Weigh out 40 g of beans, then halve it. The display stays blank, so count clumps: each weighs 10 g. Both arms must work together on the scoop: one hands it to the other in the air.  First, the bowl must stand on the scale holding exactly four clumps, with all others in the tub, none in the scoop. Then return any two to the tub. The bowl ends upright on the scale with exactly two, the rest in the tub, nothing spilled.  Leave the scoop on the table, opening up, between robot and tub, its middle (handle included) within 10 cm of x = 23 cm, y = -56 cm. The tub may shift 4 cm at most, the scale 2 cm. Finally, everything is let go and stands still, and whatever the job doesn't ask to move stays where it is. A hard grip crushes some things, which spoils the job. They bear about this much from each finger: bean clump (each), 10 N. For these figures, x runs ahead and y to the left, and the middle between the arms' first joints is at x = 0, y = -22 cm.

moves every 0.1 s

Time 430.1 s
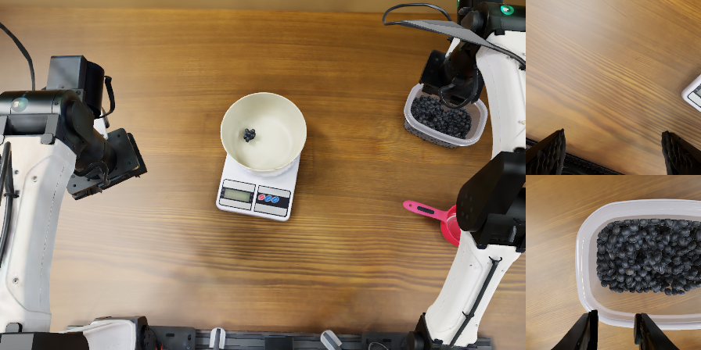C571 R578685349505599513592501460020 L436665302497600504591500542060

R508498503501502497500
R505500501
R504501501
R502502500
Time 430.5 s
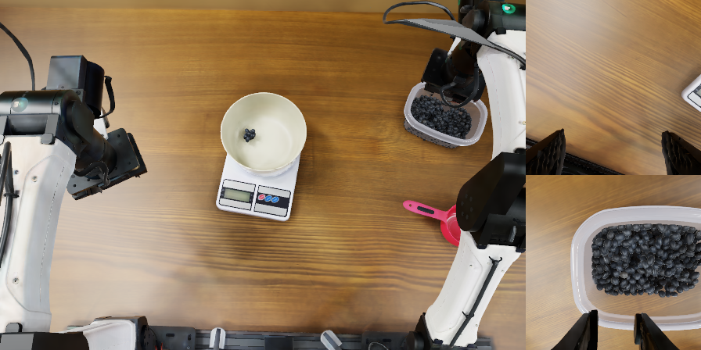C571 R579684349507599514591499459020 L436665302497600504591500542060

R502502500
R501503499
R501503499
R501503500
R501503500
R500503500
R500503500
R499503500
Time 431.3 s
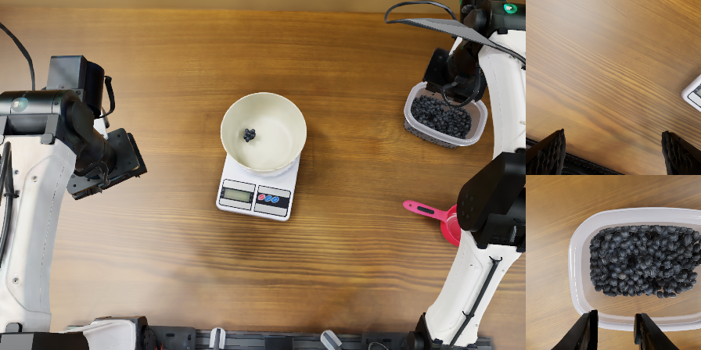C571 R580684349507599514591499459020 L436665302497600504591500542060

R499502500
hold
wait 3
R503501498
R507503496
